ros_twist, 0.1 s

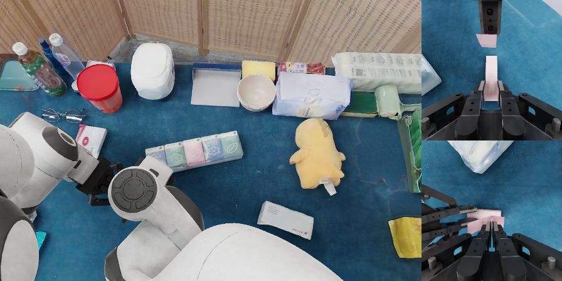R 351 196 93, 8 19 -98, -38 -90 -21, 3. L 378 257 28, -26 -59 -77, -91 41 -1, 16. Camera 241 8 873, 36 3 -93, 11 -99 1

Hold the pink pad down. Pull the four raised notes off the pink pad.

right_twist: {linear: {x: 0.044, y: -0.134, z: -0.001}, angular: {x: 0.00, y: 0.00, z: 0.00}}
right_gripper: {position: 0.000}
left_twist: {linear: {x: -0.002, y: -0.021, z: 0.012}, angular: {x: 0.00, y: 0.03, z: 0.45}}
left_gripper: {position: 0.000}
